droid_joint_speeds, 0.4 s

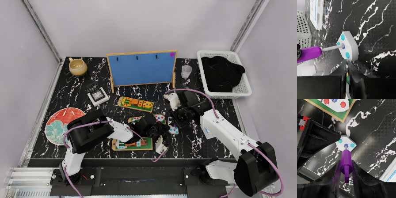R joints 24 74 51 -43 -8 -14, 234 -184 104, 32 29 -90, 65 -76 -2, 16. L joints -59 118 53 34 22 82, 233 -145 27, 8 -87 -49, -39 42 -82, 0. Camera -124 -21 889, 54 -2 -84, 0 -100 2

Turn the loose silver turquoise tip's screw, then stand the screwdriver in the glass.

[-0.20, 0.36, 0.33, -0.56, -0.42, -1.62, 0.99, -0.01, -0.01, 0.00, 0.00, -0.01, 0.01, 1.00]
